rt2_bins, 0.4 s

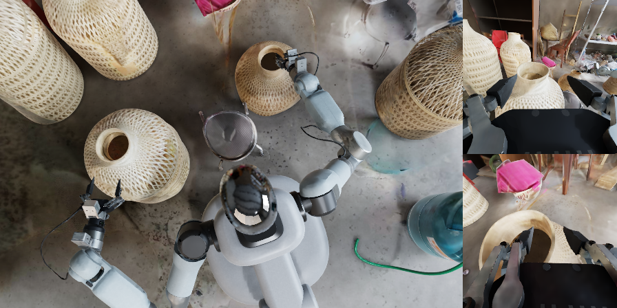R 697 -381 273, 82 3 -57, -6 -99 -13, 57. L 294 449 711, 88 -38 -27, -39 -92 3, 92. Camera 6 -6 1963, 18 1 -98, -32 -94 -7

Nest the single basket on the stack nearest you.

0 131 128 123 128 128 128 96 128 128 128 128 128 128 0
